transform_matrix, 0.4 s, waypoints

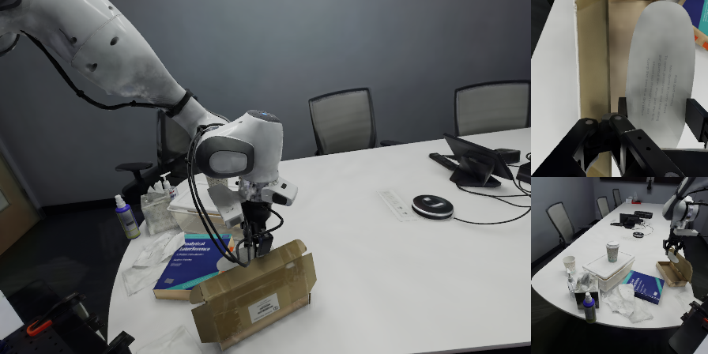R 510 -196 175, -14 14 -98, 52 85 5, 56. Camera 123 -544 644, 72 52 -46, 54 -84 -11
matrix: -0.840 0.523 -0.142 0.510 0.506 0.851 0.140 -0.196 0.194 0.046 -0.980 0.175; gripper: 0.056

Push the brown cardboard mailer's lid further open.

matrix: -0.839 0.513 -0.181 0.473 0.496 0.858 0.133 -0.241 0.224 0.022 -0.974 0.177; gripper: 0.017
